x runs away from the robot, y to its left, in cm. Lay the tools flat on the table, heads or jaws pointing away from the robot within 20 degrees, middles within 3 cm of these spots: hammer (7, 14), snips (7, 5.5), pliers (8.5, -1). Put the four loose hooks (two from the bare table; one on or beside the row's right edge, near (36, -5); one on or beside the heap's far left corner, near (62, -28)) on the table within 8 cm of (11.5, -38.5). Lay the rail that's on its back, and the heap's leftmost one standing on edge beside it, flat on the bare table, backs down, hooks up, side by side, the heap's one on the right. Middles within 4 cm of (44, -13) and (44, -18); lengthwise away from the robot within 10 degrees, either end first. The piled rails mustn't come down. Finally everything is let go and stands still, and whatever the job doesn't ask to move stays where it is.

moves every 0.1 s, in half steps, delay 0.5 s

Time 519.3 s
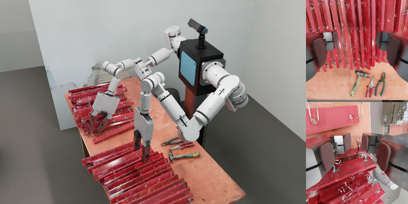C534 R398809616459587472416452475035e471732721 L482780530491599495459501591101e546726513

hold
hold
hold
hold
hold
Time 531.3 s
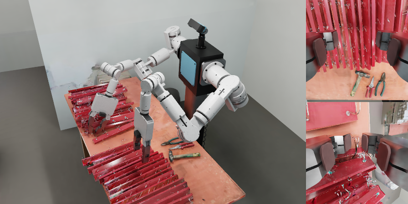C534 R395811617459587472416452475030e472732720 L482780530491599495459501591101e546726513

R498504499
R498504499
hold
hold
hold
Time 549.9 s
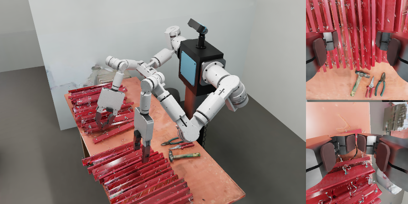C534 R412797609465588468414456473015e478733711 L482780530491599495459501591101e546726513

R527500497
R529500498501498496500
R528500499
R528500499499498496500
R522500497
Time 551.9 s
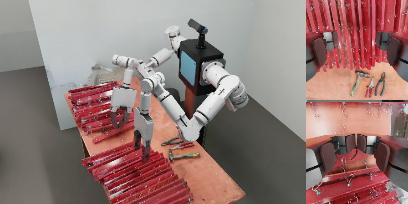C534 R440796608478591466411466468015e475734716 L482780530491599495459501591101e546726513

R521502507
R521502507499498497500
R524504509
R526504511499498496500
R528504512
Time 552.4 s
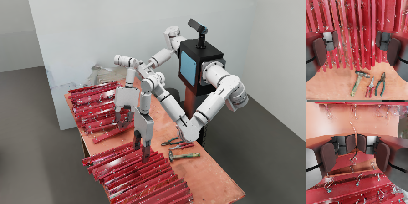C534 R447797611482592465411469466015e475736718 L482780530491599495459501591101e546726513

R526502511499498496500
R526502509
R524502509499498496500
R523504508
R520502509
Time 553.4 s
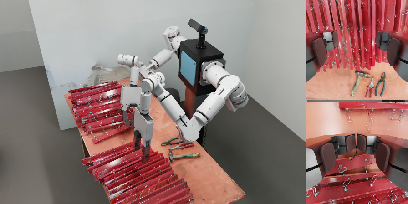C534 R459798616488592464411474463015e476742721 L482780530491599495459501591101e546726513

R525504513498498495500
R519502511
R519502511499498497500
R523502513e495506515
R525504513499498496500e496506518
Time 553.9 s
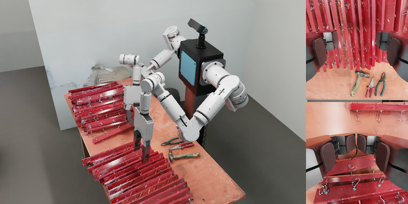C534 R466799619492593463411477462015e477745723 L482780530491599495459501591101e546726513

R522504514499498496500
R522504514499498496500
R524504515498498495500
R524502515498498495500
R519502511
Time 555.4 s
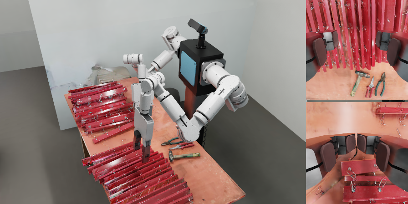C534 R484801630504591460411485457015e479755732 L482780530491599495459501591101e546726513

R519504519498496495500
R518504521499498496500
R520504522499498496500
R520504520499498496500
R519504519499498496500
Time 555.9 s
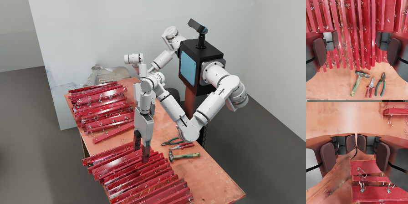C534 R490802634508591459411488456015e479758736 L482780530491599495459501591101e546726513

R515502516
R512504519499500497500
R511504523501498496500e496504522
R509504527e495502519
R508504526
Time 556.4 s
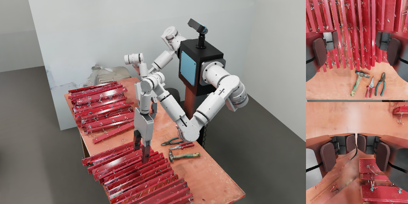C534 R495803639513590458412491453015e481761741 L482780530491599495459501591101e546726513

R510504525501500498500
R512504526501500496500
R511504527
R509502522503500499500
R505504521
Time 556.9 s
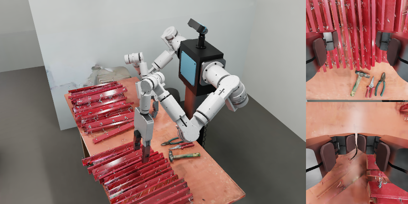C534 R498803645516590459412493452015e481763745 L482780530491599495459501591101e546726513

R502504524503500499500
R502504529
R502504529503500497500
R502504529
R501504528503502499500
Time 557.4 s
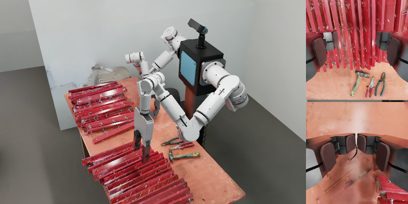C534 R501804651518590460413496452015e482765749 L482780530491599495459501591101e546726513

R502504529
R503502522503500499500
R501502522
R499504525503500499500
R498504529
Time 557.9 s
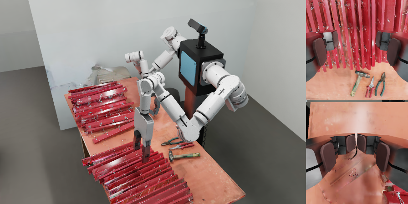C534 R502805658519591462412498452015e482766752 L482780530491599495459501591101e546726513

R498504529503500499500
R498504529503500497500
R499502527
R499502527503502499500
R500504523
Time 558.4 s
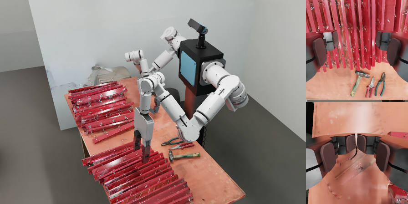C534 R502806665520591464412500452015e482767756 L482780530491599495459501591101e546726513

R500506523503500499500
R499508525
R498508523503500499500
R498508523
R499506521503500499500
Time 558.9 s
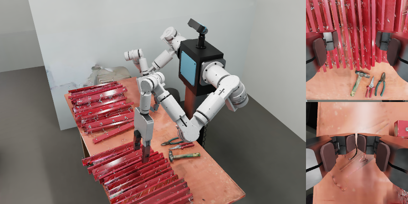C534 R502807672521592466412503452015e482767761 L482780530491599495459501591101e546726513

R500506519
R501506515
R501506515503500499500
R499506515
R498504510
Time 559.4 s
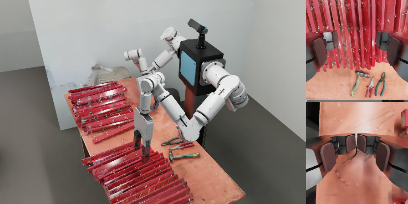C534 R502809678522592468412505453015e483768765 L482780530491599495459501591101e546726513

R500506506
R501508503
R501510503
R499508502
R499508502
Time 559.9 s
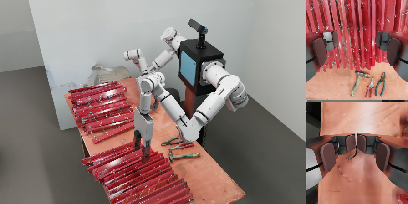C534 R502810682523593470412506453015e484769767 L482780530491599495459501591101e546726513

R499508502
R501506503
R501506503
R499506502
R500504500
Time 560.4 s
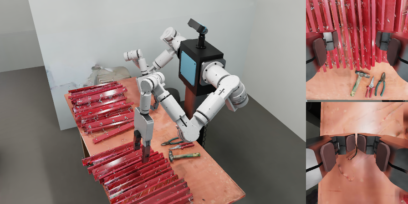C534 R502812684523593470412507453015e485770769 L482780530491599495459501591101e546726513

R500504500
R499504502
R499506502
R502506501
R502504501
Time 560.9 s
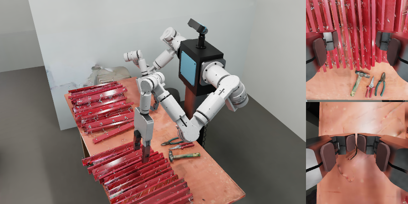C534 R502814684523593470412507453015e486770771 L482780530491599495459501591101e546726513

R499504502
R499502502500500500511
R500498500500500500511e503504491
R500498500500500500516e503504491
R501496498500500500512
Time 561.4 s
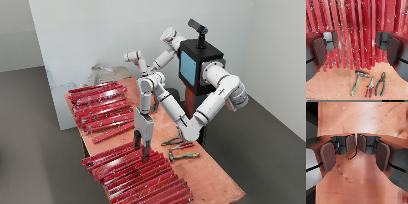C534 R502815684523593470412507453015e487771771 L482780530491599495459501591101e546726513

hold
hold
hold
hold
hold
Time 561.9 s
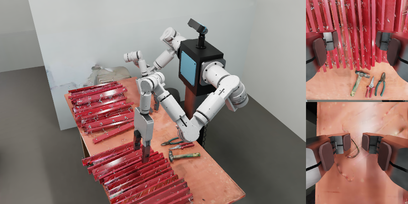C534 R501815685523593471412507453037e487771771 L482780530491599495459501591101e546726513

hold
hold
hold
hold
hold
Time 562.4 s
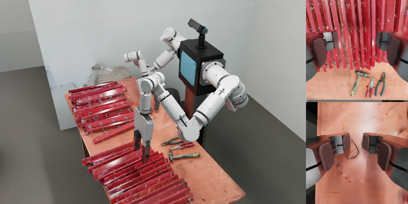C534 R501815685523593470412506453039e487771771 L482780530491599495459501591101e546726513

hold
hold
hold
hold
hold
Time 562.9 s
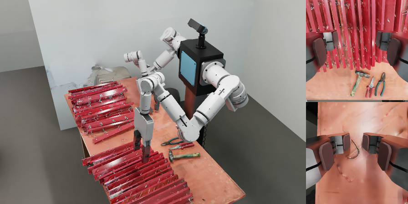C534 R502815685523593470412507453038e487771771 L482780530491599495459501591101e546726513

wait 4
R492466510 L475504510496516501500
R484430520 L450506520489530500500
R460418511499498504507 L444506525487534502500
R444420503499494508507 L444506526487536502500
R429424498500492513512 L444506526487536500500e469492538
R417430494499490515511 L444506526487536500500e470496542
R411436493499490515514 L443506528489536502500
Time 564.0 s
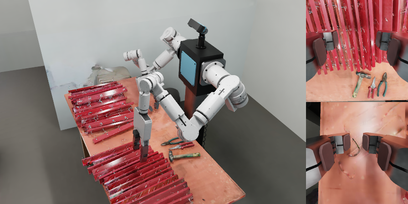C534 R501810686523593471412507453038e484769770 L478780532490599493466503594101e544725514

R407442494499492515510 L444506526487534502500
R429460496497482514507 L444506525487534502500
R454476498493472512500e489482496 L444506526487536500500
R464486500491470512505e496496499 L444506525487536500500e477504545
R465488496491468512500 L444506526487534502500e478514549
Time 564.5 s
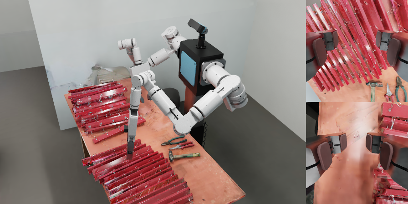C534 R484791687517594472415499447059e470754763 L463782539486598486499514599101e537721523

R464490500493468512505 L446510532489534500500
R463490502493470512500 L444508526487536500500
R464492500493470512505 L444506525487536502500e485508541
R462492499493468512500e499496504 L444506526487536502500e486516546
R461494501491468512505e499498502 L446512532489534500500
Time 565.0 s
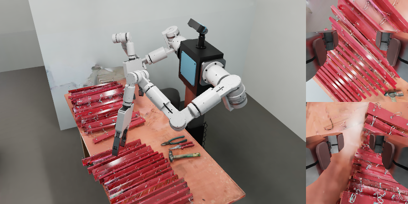C534 R469783686512595470431486429072e465746763 L447783545479596480531526591101e531718531

R463492497492468510500 L446508527489534500500
R463494502494470511505 L444506525487536500500e489504536
R462494499493470512500 L444506525487536502500e490510541
R461494501493468512500 L444516533489530500500
R461494501491468512500 L442520530491526501500
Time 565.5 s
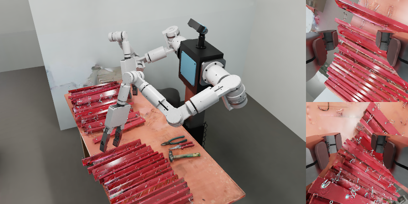C534 R459781686510594467458474413081e463743766 L433786552471593477559536572101e527720541

R461494501491470512507e498498499 L436528536496514501500
R461494501493470512508e498496495 L433540540e478474590
R465492496492468510506 L454552528e488494574
R464494500492468510500 L479562518
R464494500493470512505 L494538506
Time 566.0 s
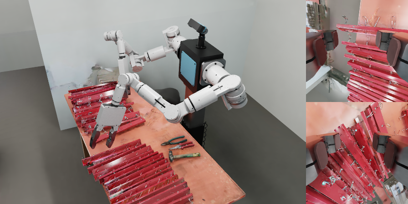C534 R450779685510593464490465407087e462740769 L417789559464590478578543546101e525719549

R461494501493470512500 L502512501
R477496500495482507500
R494498500
Re501504492
hold
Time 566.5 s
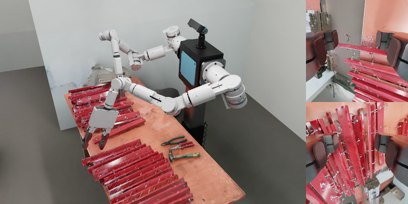C534 R440778685512591460522459412097e461738770 L405800565462590478579544543101e522717562

hold
hold
hold
hold
L499512497499500504500
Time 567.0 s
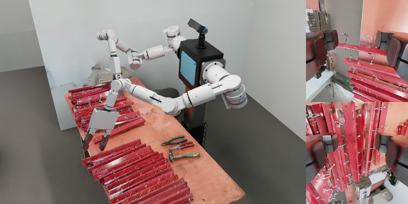C534 R435777685511591459533458415099e460736771 L405801565463590478579543543101e522718562

L500520494496500505500
L505526493496500505500
L502522494
L503522492497500503500
L502514494e508528503
L506510496e508528501
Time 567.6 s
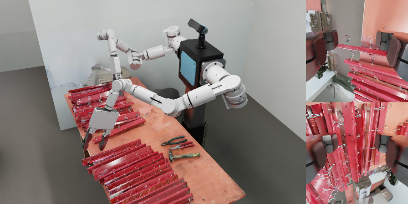C534 R435777685512590459533458416100e460736770 L405802565461589477579545542101e522720561

L506510494501500503500
L505508491
L505508491
L505502493
L505500491
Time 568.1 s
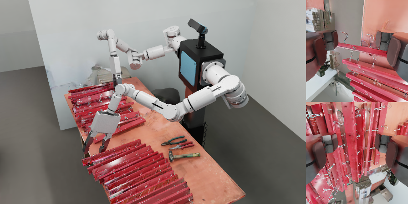C534 R435777685511591459533458415100e460736770 L405806563458587474577549541101e525728559

L505502491
L505502493
L505500493
L505500493
L504502495
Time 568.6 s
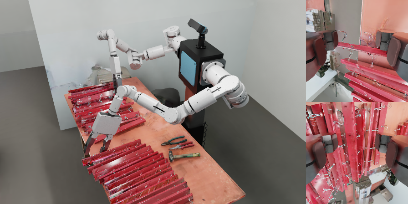C534 R435777685511591459533458415100e460736770 L406807562457587475577550540101e526731557

L504502495
L504500495
L504500495
hold
L501500496
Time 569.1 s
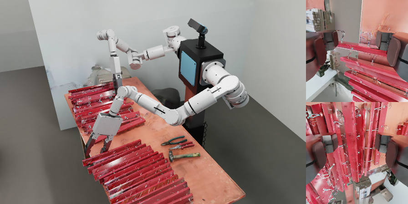C534 R435777685511591459533458415100e460736770 L407807560457587475577550540101e527733555

L503500497
L503500497e502506505
L503502497e502506505
L503502497
L503502497
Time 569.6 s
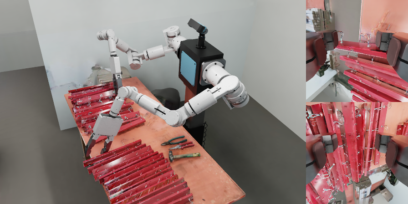C534 R435777685511591459533458415100e460736770 L408807559457587475577550541101e528733554

L501500496
L501500496
hold
hold
hold
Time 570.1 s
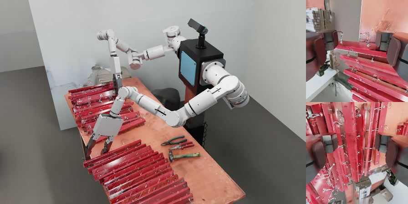C534 R435777685511591459533458415100e460736770 L409807558457587475576550541101e528735553

hold
L500504500
L500508500
L499508502
L501508503
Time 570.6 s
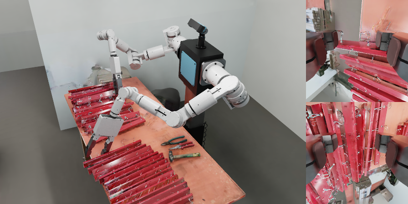C534 R435777685511591459533458415100e460736770 L409807557457586475576550541101e528735553

L499504504
L496502505
L496500505
L499500504
L499500504
L496500505
L496500505
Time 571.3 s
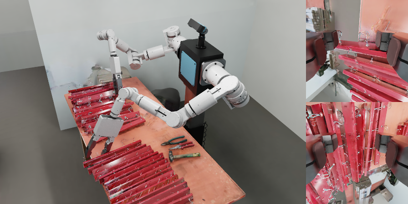C534 R435777685511591459533458415100e460736770 L409808557457587475576550541101e529735553

L498500506
L499500504
L499500504
L497500503
L496500505
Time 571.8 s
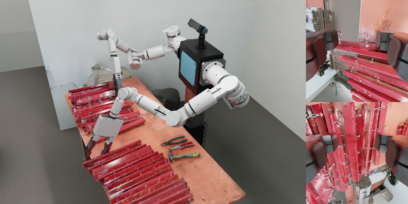C534 R435777685511591459533458415100e460736770 L408809557457587474577550540101e528735554

L496500505
L498500506
L499500504
hold
hold
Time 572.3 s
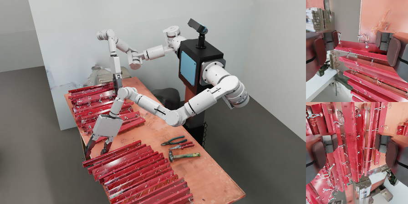C534 R435777685511591459533458415100e460736770 L408809558457587474577550540101e528734555

hold
hold
hold
L500494500
L501490498
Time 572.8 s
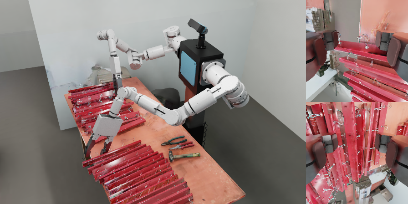C534 R435777685511591459533458415100e460736770 L407809559457587474577550540101e527734556

L503492497
L504498495
L502500494
L503500492
L502498494
L504500495
L504500495
L502500494
L501500496
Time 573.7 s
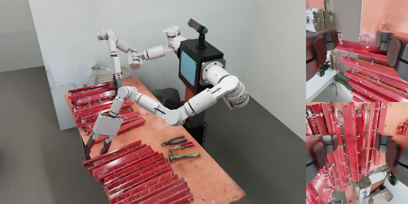C534 R435777685511591459533458415100e460736770 L407807559456586475576550540101e528734555

L503500497
L503500497
L502500494
L502500494
L504500495
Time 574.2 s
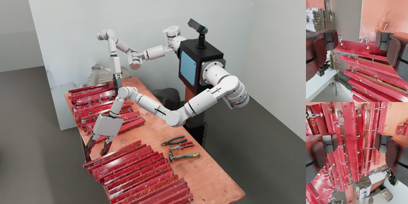C534 R435777685511591459533458415100e460736770 L408807558456586475576550541101e528734554

L504500495
L501500496
hold
hold
hold
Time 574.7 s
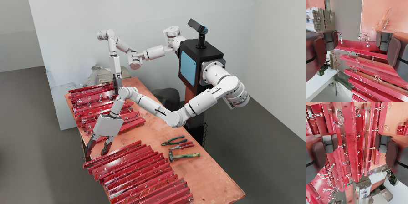C534 R435777685511591459533458415100e460736770 L409807557456586475576550541101e528735553

hold
L498504499
L497506501
L497506503
L497506501
L497504501
L497502501
L499500504
L498500506
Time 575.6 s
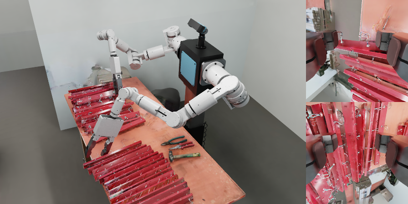C534 R435777685511591459533458415100e460736770 L409808556456586475576550541101e529735553

L499500504
L499500504
L498500506
L498502506
L498502506
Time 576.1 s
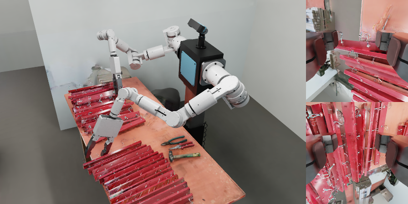C534 R435777685511591459533458415100e460736770 L408808556457586474577550540101e528735553

hold
L499500502
L499500504
L498500506
L498500506
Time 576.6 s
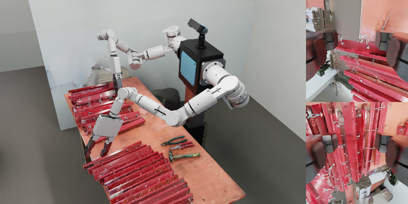C534 R435777685511591459533458415100e460736770 L408808557457586474577550540100e528734554

hold
hold
hold
hold
hold
